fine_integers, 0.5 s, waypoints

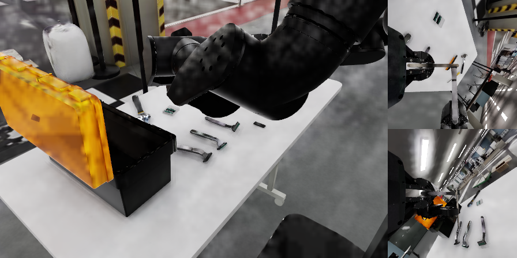R 351 -42 264, 76 64 -12, -55 53 -65, 15. L 397 4 138, 6 -83 -56, -84 -34 42, 12. Camera -36 663 544, 51 -65 -57, -79 -62 0
35064,-4227,26418,-11003,12881,-32,1464,39672,395,13774,19769,-10390,6224,1172

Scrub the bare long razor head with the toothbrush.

35062,-4257,26354,-10990,12889,-19,0,39176,644,13946,19440,-10403,5317,800
